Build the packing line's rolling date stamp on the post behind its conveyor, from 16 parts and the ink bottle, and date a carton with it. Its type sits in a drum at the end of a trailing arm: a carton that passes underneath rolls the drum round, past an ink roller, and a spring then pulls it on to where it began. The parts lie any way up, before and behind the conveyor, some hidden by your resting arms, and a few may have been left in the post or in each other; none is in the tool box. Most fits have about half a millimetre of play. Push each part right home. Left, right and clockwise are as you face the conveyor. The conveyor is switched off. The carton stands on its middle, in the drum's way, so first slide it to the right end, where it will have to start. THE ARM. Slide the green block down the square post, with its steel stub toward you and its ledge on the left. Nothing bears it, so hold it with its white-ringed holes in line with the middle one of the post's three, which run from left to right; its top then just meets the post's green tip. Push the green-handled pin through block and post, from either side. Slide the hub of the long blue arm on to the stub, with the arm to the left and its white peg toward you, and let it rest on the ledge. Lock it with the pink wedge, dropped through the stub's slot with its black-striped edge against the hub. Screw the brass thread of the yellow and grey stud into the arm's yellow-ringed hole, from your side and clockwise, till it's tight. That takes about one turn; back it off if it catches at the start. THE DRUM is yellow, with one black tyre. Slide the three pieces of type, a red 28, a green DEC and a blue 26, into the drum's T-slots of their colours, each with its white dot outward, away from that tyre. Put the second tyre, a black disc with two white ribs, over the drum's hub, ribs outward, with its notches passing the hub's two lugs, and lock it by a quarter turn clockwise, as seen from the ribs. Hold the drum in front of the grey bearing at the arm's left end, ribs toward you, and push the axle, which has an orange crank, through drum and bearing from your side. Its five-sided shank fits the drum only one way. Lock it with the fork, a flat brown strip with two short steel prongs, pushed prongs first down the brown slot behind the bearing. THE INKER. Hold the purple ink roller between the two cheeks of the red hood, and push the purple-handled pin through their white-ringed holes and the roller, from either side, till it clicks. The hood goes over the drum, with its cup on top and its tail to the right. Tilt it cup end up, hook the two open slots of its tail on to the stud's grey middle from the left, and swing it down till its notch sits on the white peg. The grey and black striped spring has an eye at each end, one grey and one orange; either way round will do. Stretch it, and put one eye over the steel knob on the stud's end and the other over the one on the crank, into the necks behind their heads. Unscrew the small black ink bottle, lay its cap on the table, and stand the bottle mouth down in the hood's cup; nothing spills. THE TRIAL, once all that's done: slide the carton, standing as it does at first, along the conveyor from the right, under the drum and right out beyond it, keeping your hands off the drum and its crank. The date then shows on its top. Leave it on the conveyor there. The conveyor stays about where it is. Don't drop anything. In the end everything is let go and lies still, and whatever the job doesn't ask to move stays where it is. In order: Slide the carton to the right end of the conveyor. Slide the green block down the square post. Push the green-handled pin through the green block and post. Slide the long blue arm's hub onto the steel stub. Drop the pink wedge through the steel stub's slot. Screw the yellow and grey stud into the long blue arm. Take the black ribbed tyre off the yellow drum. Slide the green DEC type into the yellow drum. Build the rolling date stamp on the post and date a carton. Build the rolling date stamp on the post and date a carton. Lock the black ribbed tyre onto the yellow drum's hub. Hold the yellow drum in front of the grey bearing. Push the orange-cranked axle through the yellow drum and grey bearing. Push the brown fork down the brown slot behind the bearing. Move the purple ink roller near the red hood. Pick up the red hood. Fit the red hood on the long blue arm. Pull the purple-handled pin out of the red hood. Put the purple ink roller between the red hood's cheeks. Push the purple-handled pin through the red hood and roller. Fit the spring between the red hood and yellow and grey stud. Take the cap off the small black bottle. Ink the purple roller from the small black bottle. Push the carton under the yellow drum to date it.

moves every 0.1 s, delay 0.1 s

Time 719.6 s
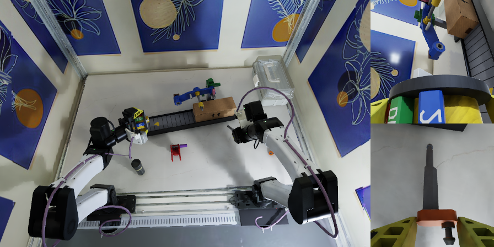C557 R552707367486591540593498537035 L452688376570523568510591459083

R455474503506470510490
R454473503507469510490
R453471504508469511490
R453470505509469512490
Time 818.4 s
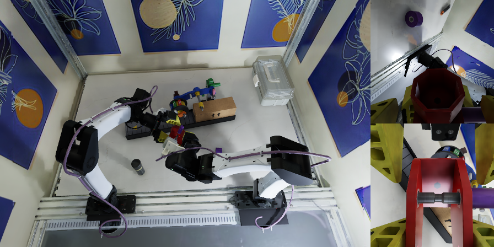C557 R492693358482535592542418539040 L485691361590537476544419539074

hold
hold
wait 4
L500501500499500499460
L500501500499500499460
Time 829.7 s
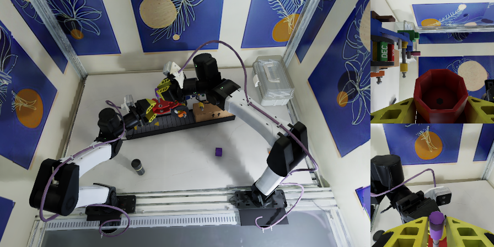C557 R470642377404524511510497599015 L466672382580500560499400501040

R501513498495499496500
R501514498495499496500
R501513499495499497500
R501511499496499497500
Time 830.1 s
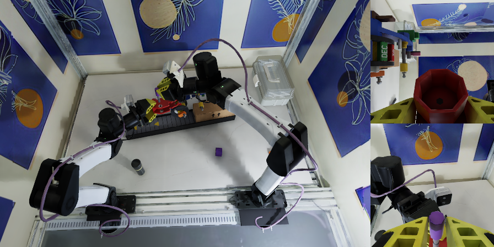C557 R470642377404525510510498599015 L466672382580500560499400501040

R500509499497499498500
R501506499
R501503499
hold
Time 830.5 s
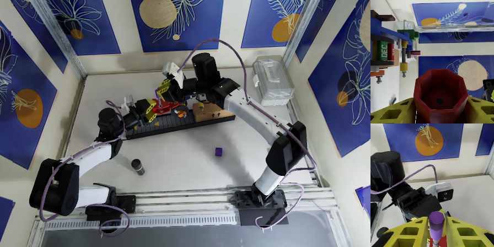C557 R470645377404528510510501599015 L466672382580500560499400501040

hold
hold
hold
hold
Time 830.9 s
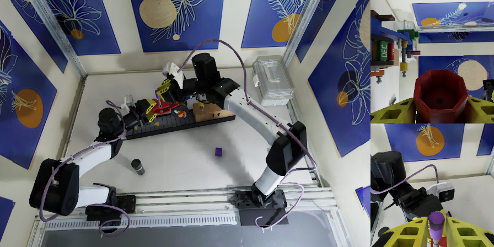C557 R470645376404528509509501600015 L466672382580500560499400501040

hold
hold
R504496497500500497500
R507491493500500495500
R516498484501499488500
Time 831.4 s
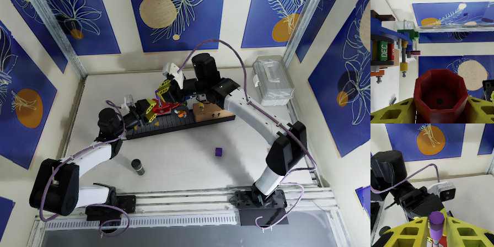C557 R471645376405529508509503600015 L466672382580500560499400501040

R524504477504498483500
R522507480504498485500
R525514476505499482500
R527514473507498480500
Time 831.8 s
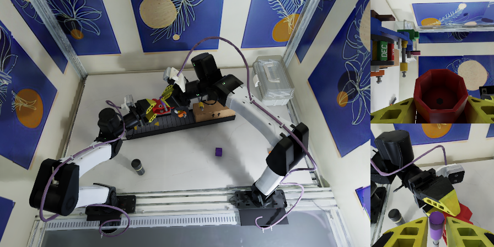C557 R475650372409542504506504600015 L466672382580500560499400501040

R523505476508499484500
R523507474508498483500
R524512474508497482500
R521509478508498484500
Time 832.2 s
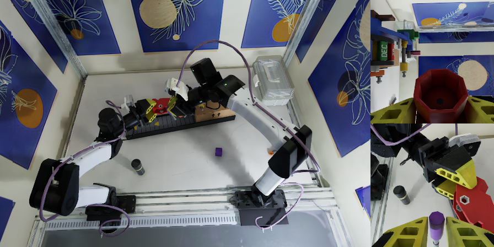C557 R480657365418557502504502600015 L466672382580500560499400501040

R523514478508497483500
R525519476508497480500
R522515480507497483500
R523522478506497481500
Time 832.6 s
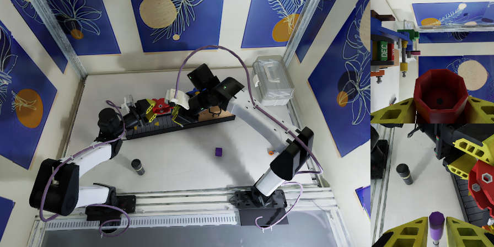C557 R484663359428570501500498600015 L466672382580500560499400501040

R525529478505497479500
R523525481505498482500
R524528480505497480500
R524529481506497479500
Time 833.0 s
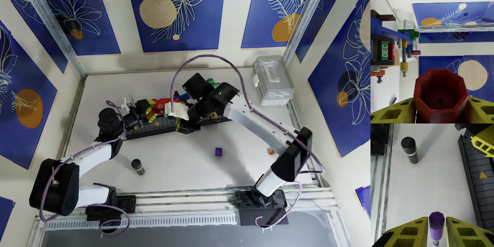C557 R487672354441581500496497600015 L466672382580500560499400501040

R522524484506497482500
R523527483505497480500
R523531484506497479500
R521527486505497481500
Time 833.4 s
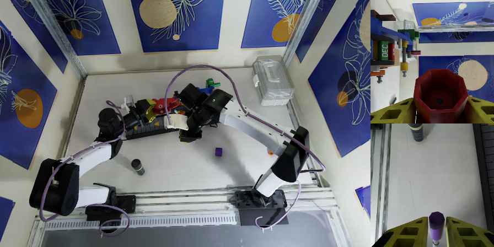C557 R490680349455589501491495600015 L466672382580500560499400501040

R521533486505497479500
R521536488505497477500
R519535489504498479500
R519540489503498477500
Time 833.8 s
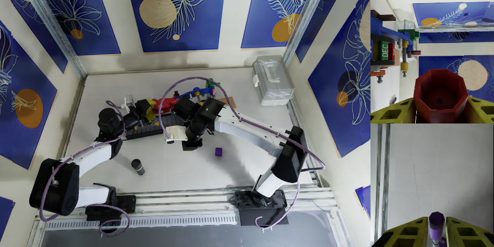C557 R493689344469595502485493599015 L466672382580500560499400501040

R519543490504499476500
R518538491504499477500
R517541491504499477500
R517541493505499477500
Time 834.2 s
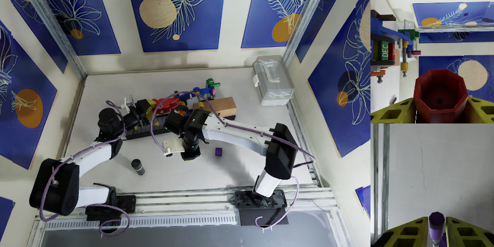C557 R495700340486599502480495598015 L466672382580500560499400501040

R517538494506500479500
R514540494506499478500
R511540496506499479500
R510537498506499481500
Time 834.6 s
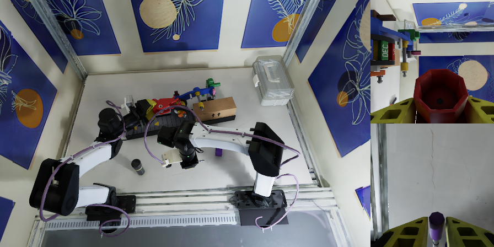C557 R496713336504600503476498597015 L466672382580500560499400501040

R509534499506499483500
R509527501507499486500
R509523501506499488500
R510520502505500490500
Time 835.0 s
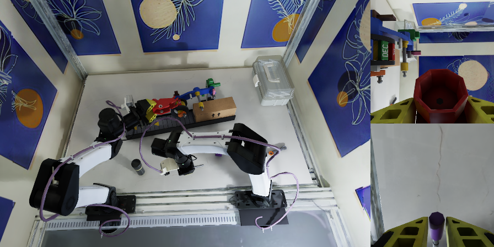C557 R496724335516599505474499597015 L466672382580500560499400501040

R511517503505500492500
R512515503505500493500
R512513502504500493500
R512512502504500493500
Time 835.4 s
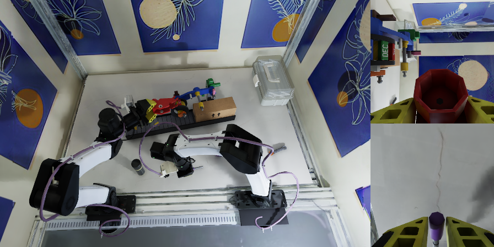C557 R495728335518598506474498597015 L466672382580500560499400501040

R512512502504500493500
R513512501504499493500
R513510501503499493500
R513508501503499493500
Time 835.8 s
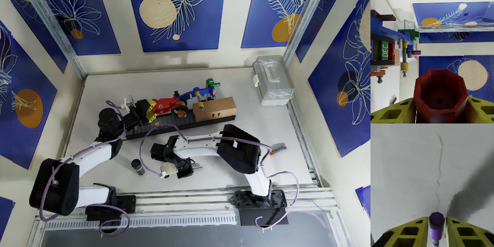C557 R495731335518598507475498597014 L466672382580500560499400501040

R513506501503499493500
R513505501503499493500
R514504501503499493500
R514504501503499492500
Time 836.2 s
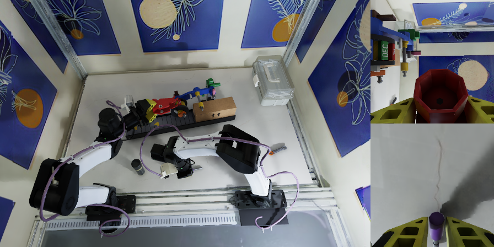C557 R495732335517598507475498597014 L466672382580500560499400501040

R514504500503499492500
R514504501503499492500
R514503500503500493500
R514503500502500493500
R513503500501501494500
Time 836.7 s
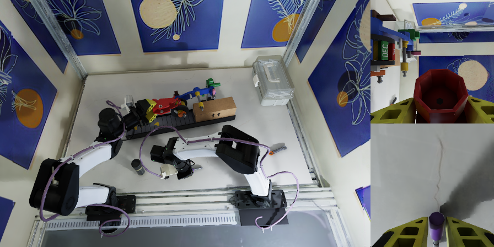C557 R495732335518598510473495596014 L466672382580500560499400501040

R511503499499501495500
R509502498498500496500
R508502498498500497500
R507502497498500497500
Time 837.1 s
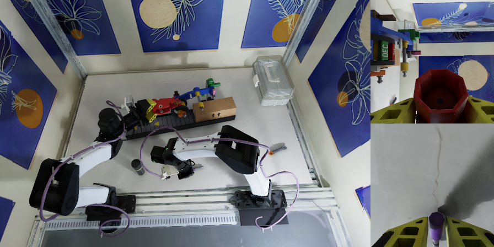C557 R496732336520597512473494596014 L466672382580500560499400501040

R507502497498500497516
R507502497498500497516
R505500498498501498511
R501496499
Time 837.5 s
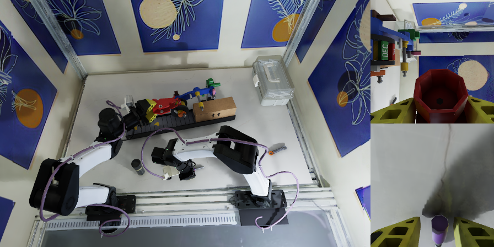C557 R498734335523597511473495596029 L466672382580500560499400501040

R501496499
R501496499
R498486498
R496476496
R497467499499506501500
R493459502500511504500
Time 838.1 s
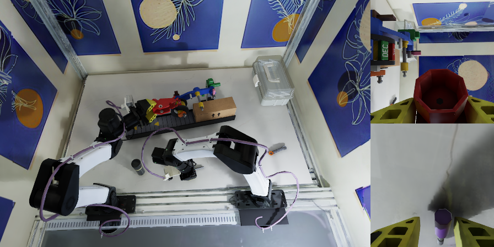C557 R499732335526596510474497596030 L466672382580500560499400501040

R498464505501517507532
R504468507502522508532
R508471509502526509518
R509473510502528510500
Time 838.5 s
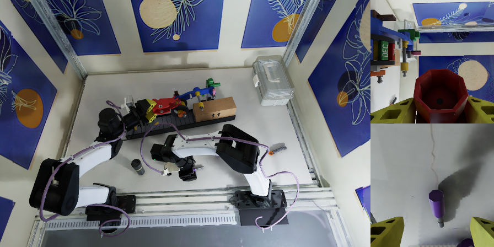C557 R501728337528596509487495599061 L466672382580500560499400501040

R510475508502528510500
R510477506502528510500
R509478505502529511500
R509478506502529511500
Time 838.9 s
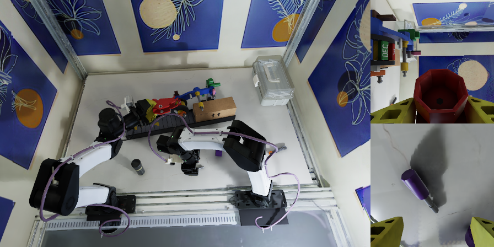C557 R506725341527596506513490599062 L466672382580500560499400501040

R508478507502529512500
R507478507502529512500
R507478507502528512500
R506479507503528512500
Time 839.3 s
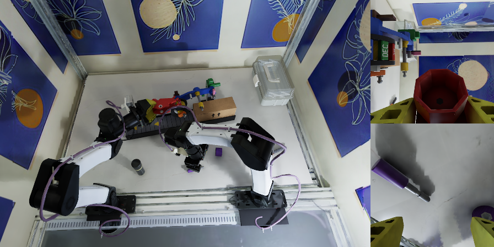C557 R511723343525597502539488591062 L466672382580500560499400501040

R506479507503528512500
R506480507503528512500
R505480508504529512500
R505480509504529512500
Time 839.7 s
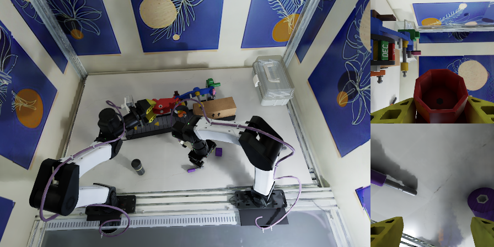C557 R516721346522597499562487578062 L466672382580500560499400501040

R504480510505529512500
R504480510505528513500
R504480510505528513500
R504480511505528513500
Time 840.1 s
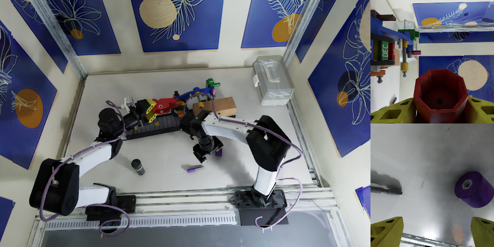C557 R521719349519598496580486558062 L466672382580500560499400501040

R503480512506528513500
R503481512506528513500
R503481512507528513500
R503481513507528513500
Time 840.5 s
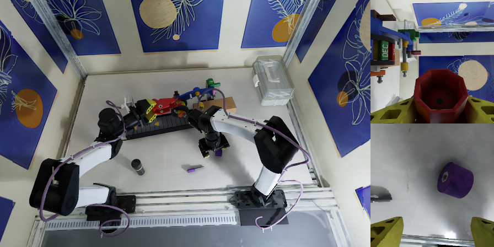C557 R527717351515599495593487534062 L466672382580500560499400501040

R497482511507520512500
R496483512507519512500
R495483512507517512500
R497484512507518512500
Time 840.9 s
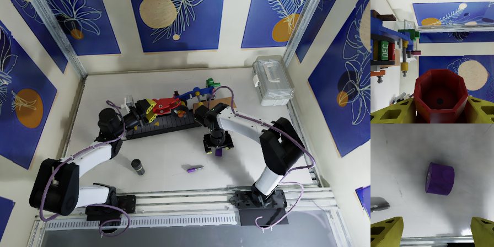C557 R530716353512599494598489514062 L466672382580500560499400501040

R494484511507513511500
R493484511507512511500
R493484512507512511500
R495483513507514511500
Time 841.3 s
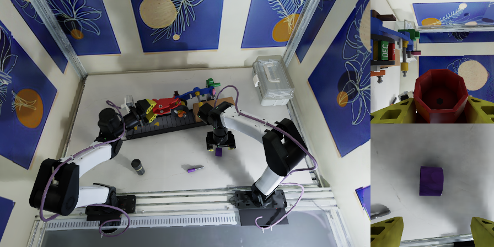C557 R532715354511599494599489501062 L466672382580500560499400501040

R496483513508515511500
R493483511508511511500
R491484510507507511500
R489485509507504510500
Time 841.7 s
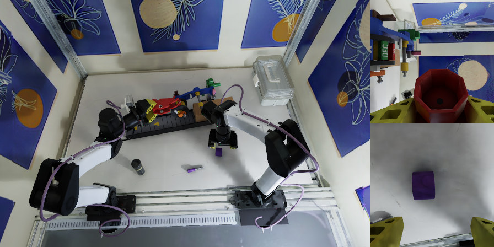C557 R534715355509599495599490490062 L466672382580500560499400501040

R489486509507503510500
R489486509507502510500
R489486509507502510500
R491487508506502508500
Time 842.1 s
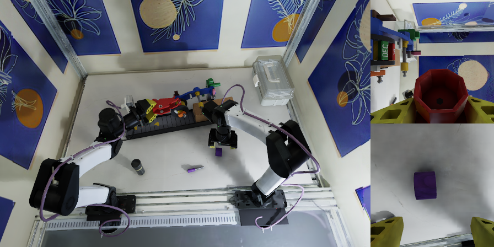C557 R533714355506600496599493488062 L466672382580500560499400501040

R493492506504501505500
R495496504502500503500
R497498504
R498498503
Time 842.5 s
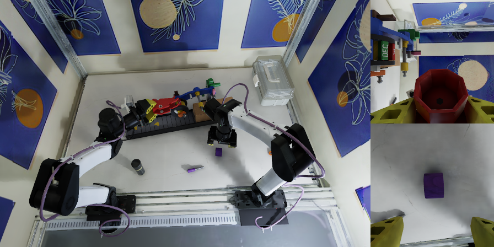C557 R532711356501600500599499486062 L466672382580500560499400501040

R499498502
R499498502
R499498502
R499498502
R499498502
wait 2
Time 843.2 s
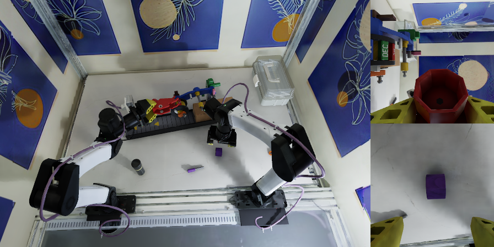C557 R531711357500600500599500486062 L466672382580500560499400501040

hold
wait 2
R500513499500498500500
R500522498500496500500
R500526497499495500500
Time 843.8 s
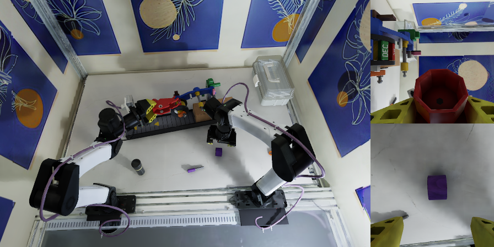C557 R531711358499600501599501486062 L466672382580500560499400501040

R502529494498495499500
R501528496499496499500
R501528496498496498500
R502526495498496498500
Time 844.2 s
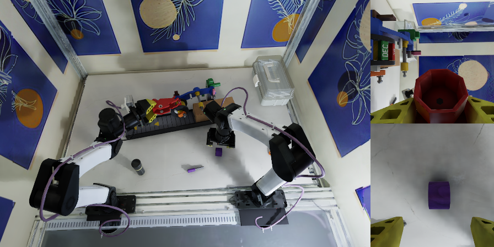C557 R531716358498600503599502489062 L466672382580500560499400501040

R502522495497497498500
R503521494497498498500
R503521493496498497500
R504524492496498497500
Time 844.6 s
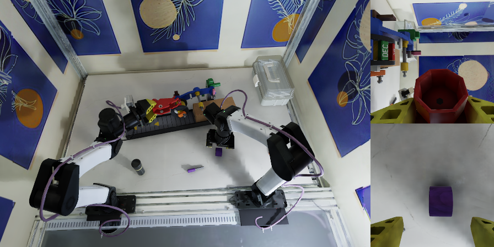C557 R530719358497600504599503490062 L466672382580500560499400501040

R504525492496498497500
R504523492496498497500
R503519492496498497500
R504517492496498497500
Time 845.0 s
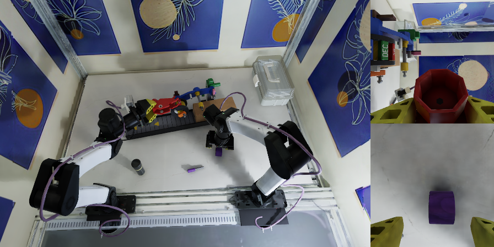C557 R530722358497600504599503490062 L466672382580500560499400501040

R505515491496498497500
R505515491496498497500
R505515490495498497500
R505515490495499497500
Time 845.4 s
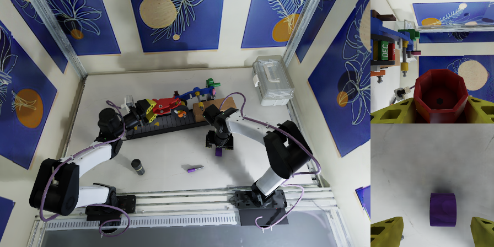C557 R530723359497600504600503491062 L466672382580500560499400501040

R505512491496499497500
R503507495
R501502498
hold
